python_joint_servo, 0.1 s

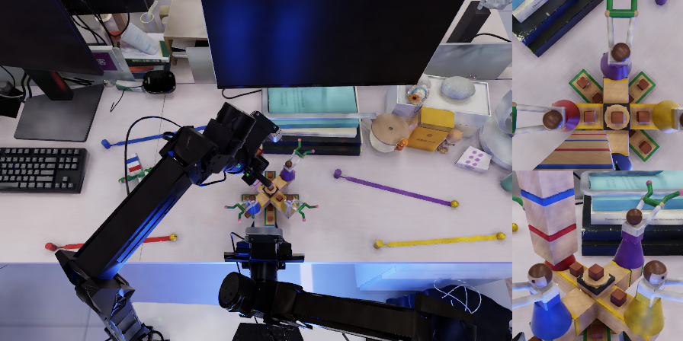R joints 76 97 56 -7 70 46, 241 12 163, 96 0 -26, 0 -100 1, 45. L joints -35 104 110 -64 2 7, 364 40 241, 36 -34 -87, -68 -74 1, 31. Camera 13 3 945, 43 4 -90, 4 -100 -3
right.servo_j([1.325, 1.696, 0.976, -0.125, 1.222, 0.799])
right.gripper.move(0.045)
left.servo_j([-0.613, 1.813, 1.914, -1.113, 0.034, 0.117])
left.gripper.move(0.031)

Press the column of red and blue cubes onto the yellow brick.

right.gripper.move(0.046)
left.servo_j([-0.664, 1.868, 1.965, -1.106, 0.011, 0.082])
left.gripper.move(0.018)
